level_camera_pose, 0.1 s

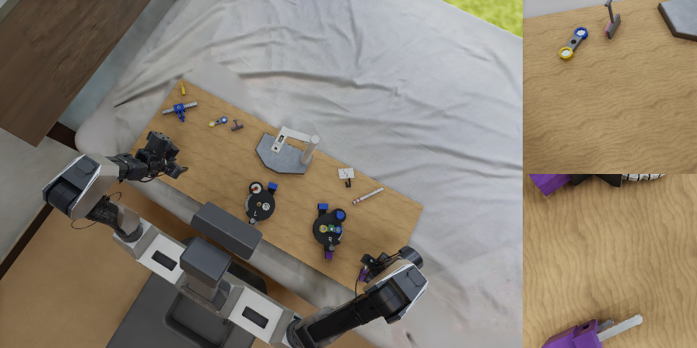R 393 1134 -81, -2 100 2, 62 0 78, 50. L -286 1032 285, 30 91 30, 73 -1 -69, 71. Camera 1229, 0 97 23, 100 0 0
R598783230498600502562500578050 L429758321530591530573499431071

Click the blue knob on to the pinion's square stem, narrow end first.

R612785223499600500567500574050
